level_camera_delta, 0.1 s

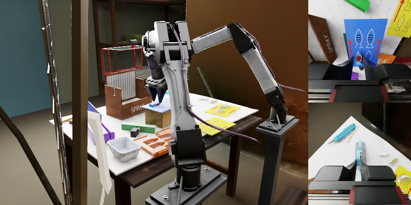R 141 323 1343, 7 59 81, 99 2 -10, 11. L 14 313 1024, 22 94 28, 74 2 -67, 33. Camera 427, 0 31 95, 100 1 0

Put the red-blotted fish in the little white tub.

R502489500500500502489 L500505500499500499499
